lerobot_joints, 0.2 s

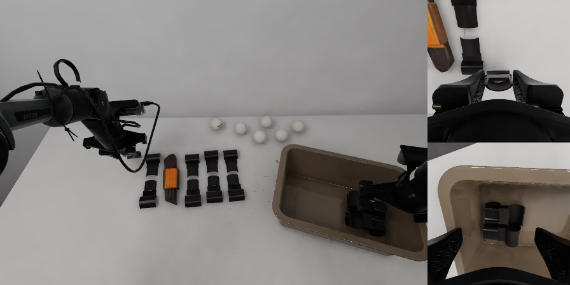R joints -2 80 -39 -8 44 19, 240 -325 113, 13 -10 -99, 28 96 -6, 98. L joints -1 113 -74 -2 42 -7, 420 273 90, 24 1 -97, -8 100 -1, 36. Camera 17 31 586, 66 1 -75, 0 -100 -2
{"right_j1.pos": -1.6, "right_j2.pos": 80.5, "right_j3.pos": -38.6, "right_j4.pos": -7.6, "right_j5.pos": 43.8, "right_j6.pos": 19.2, "right_grip.pos": 99, "left_j1.pos": -1.0, "left_j2.pos": 113.5, "left_j3.pos": -74.0, "left_j4.pos": -2.1, "left_j5.pos": 41.6, "left_j6.pos": -7.1, "left_grip.pos": 36}

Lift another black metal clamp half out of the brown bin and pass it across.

{"right_j1.pos": -3.6, "right_j2.pos": 79.6, "right_j3.pos": -36.7, "right_j4.pos": -9.0, "right_j5.pos": 42.4, "right_j6.pos": 19.9, "right_grip.pos": 99, "left_j1.pos": -0.9, "left_j2.pos": 113.4, "left_j3.pos": -74.5, "left_j4.pos": -1.0, "left_j5.pos": 40.1, "left_j6.pos": -6.8, "left_grip.pos": 25}
